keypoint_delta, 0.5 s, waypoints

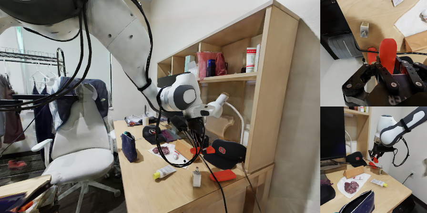R 198 266 499, 28 96 3, -15 1 99, 38. Camera 394, 0 14 99, 100 -3 0

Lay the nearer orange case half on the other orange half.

R530498514486502543496501467
